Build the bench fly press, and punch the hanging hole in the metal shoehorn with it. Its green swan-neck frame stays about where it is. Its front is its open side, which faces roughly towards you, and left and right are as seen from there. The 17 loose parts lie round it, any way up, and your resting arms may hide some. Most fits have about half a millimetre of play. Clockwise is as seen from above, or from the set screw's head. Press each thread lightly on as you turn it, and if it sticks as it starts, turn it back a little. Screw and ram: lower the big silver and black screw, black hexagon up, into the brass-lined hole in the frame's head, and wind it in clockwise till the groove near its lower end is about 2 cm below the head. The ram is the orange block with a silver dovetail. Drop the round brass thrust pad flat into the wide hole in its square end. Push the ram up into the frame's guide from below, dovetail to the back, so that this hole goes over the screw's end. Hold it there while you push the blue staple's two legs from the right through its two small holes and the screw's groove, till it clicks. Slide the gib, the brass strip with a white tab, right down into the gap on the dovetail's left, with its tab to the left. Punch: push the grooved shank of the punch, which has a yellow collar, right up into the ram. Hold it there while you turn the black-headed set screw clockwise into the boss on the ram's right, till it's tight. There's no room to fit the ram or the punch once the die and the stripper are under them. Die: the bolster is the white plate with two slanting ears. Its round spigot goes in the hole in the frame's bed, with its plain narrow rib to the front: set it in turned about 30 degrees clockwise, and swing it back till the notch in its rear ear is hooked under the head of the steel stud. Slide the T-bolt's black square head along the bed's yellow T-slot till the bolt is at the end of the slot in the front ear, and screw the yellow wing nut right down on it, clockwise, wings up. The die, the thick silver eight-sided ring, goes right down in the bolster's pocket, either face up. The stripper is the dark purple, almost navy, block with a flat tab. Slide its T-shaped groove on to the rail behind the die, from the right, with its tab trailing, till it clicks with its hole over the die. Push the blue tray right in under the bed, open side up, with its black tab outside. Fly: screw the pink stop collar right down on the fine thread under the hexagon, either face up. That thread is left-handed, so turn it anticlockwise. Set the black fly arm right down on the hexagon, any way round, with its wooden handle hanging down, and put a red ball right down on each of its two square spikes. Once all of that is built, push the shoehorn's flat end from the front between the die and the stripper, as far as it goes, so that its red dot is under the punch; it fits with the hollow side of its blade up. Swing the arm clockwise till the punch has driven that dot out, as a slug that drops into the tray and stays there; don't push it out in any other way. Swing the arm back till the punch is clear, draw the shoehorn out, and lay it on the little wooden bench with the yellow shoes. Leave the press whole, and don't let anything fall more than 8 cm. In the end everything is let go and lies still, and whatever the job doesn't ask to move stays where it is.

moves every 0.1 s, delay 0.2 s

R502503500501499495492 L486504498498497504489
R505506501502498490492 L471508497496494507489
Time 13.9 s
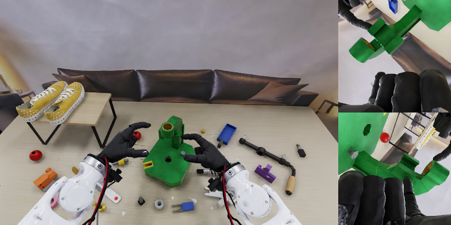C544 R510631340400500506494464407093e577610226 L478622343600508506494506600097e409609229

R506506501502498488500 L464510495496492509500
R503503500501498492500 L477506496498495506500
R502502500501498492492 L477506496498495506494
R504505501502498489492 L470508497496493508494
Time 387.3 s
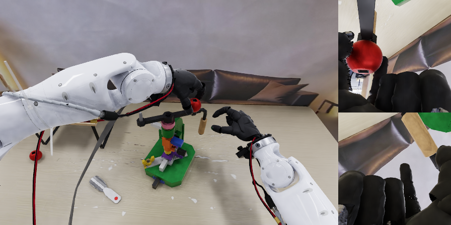C544 R538617363404517524475499403041e582608239 L515595362542588477544502590043e410558297

L500501500500500501518
L500501500500500501518
L500501500500500500515
L500500500500500500505
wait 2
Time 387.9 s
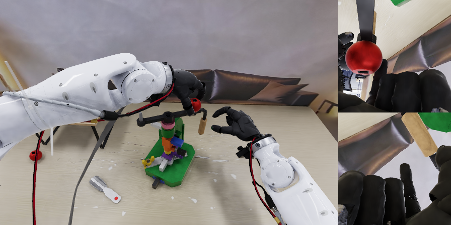C544 R538617363404517524475499403041e582608239 L515595362541588477544502590054e410557297

hold
L500489500
L500477500
L488468497501497499500
L476468493501495499500
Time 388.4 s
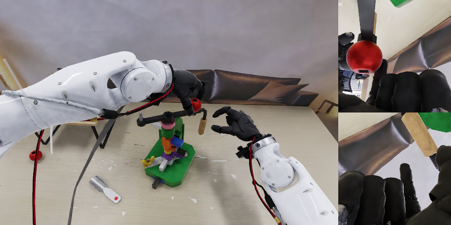C544 R538617363404517524475499403041e582608239 L515594362541588476544503590055e410557297

L467478491501493500500
L467485490501493500500
L467490488500494499500
L479493492500496499500
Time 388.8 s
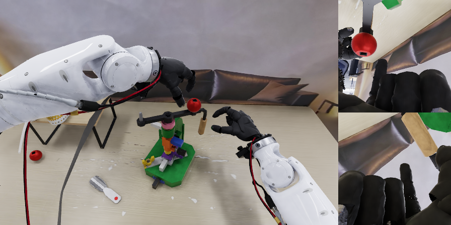C544 R538617363404517524475499403041e582608239 L505583360543588481537503593055e402553294

L478494492500495500500
L471493490500494500500
L465491490501493500500
L478494492501495500500
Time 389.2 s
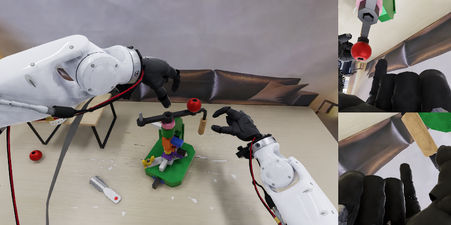C544 R538617363404517524475499403041e582608239 L496581356544588483531503595055e394552288

L478496492500496499500
L471496491500494499500
L464495492501492500500
L478497493500496500500
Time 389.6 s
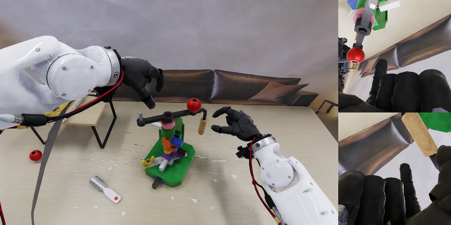C544 R538617363404517524475499403041e582608239 L483578353546588488521502598055e385551280

L477500494500495500500
L470501493500493500500
L464501493500492500500
L477500495501495499500
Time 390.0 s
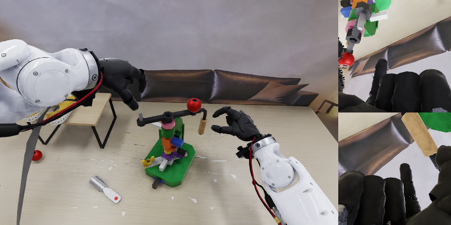C544 R538617363404517524475499403041e582608239 L473578351547588492514502599055e379550273

L477503496501495499505
L471506495500494500505
L464507495500492500500
L477504496500495500500
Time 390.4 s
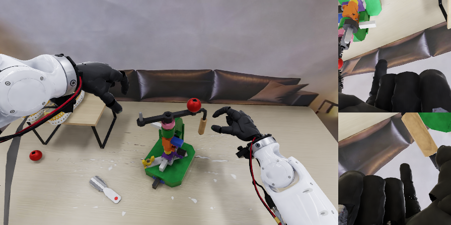C544 R538617363404517524475499403041e582608239 L460579349548588497504501600058e373549262

L477505496500495500500
L471506496500494500500
L464508496500492500500
L477506496500495500500
